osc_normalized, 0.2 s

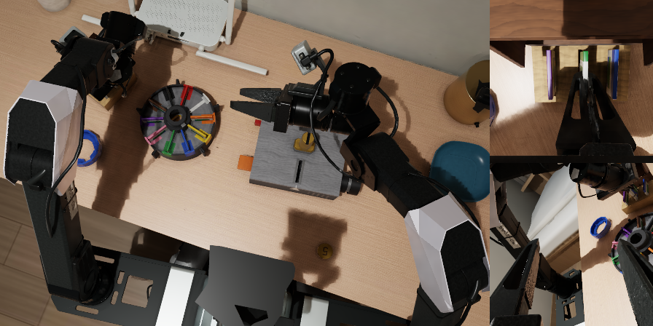R 353 79 259, 0 100 -9, 65 -7 -76, 64. L 414 392 69, 23 44 -87, 90 -45 1, 4. Camera 99 21 929, 22 5 -98, 21 -98 0

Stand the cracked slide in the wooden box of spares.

[0.000, 0.000, 0.000, 0.000, 0.000, 0.000, -0.38, 0.002, 0.011, -0.023, -0.012, 0.009, 0.006, 1.00]
